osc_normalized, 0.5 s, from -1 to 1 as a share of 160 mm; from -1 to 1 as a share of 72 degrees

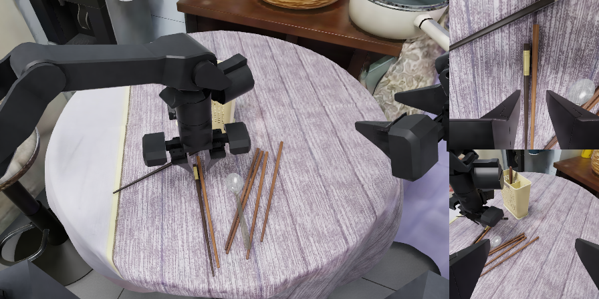R 209 -204 265, 66 56 -50, 64 -77 0, 86. L 263 58 57, -1 0 -100, 21 -98 -1, 25. Camera -95 2 550, 63 1 -77, 2 -100 1

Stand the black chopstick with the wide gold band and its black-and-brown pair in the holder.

[0.000, 0.000, 0.000, 0.000, 0.000, 0.000, -1.00, -0.023, -0.007, -0.165, 0.001, -0.010, -0.007, 0.40]
